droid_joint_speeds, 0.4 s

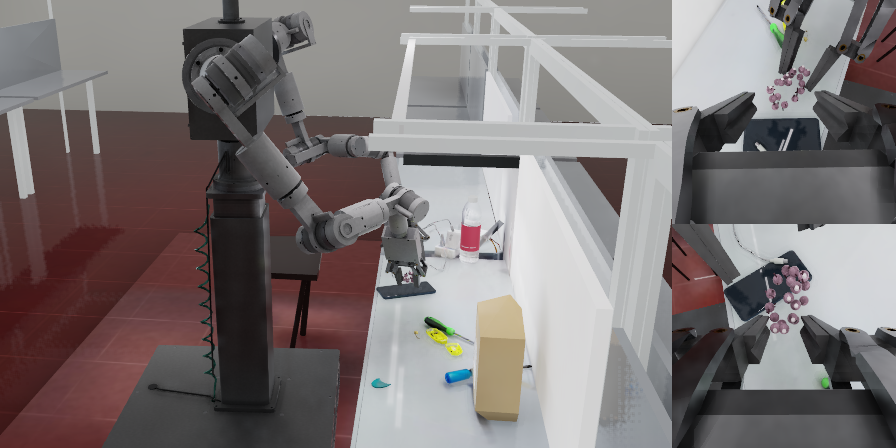R joints 129 -89 -120 -65 39 67 -32, 505 4 83, 16 47 -87, 96 -27 3, 35. L joints 69 96 -59 -86 -22 67 21, 509 66 115, 21 -54 -82, -95 -32 -3, 65. Torso joints 42. Base. Camera 399 -1886 936, -5 94 -34, 100 5 0

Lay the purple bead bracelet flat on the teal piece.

[-0.19, 0.21, 0.03, -0.28, 0.09, 0.04, -0.04, 0.60, 0.39, 0.04, 0.04, -0.51, 0.53, 0.16, -0.48, 0.10, 0.000, 0.000, 0.000, 0.000]
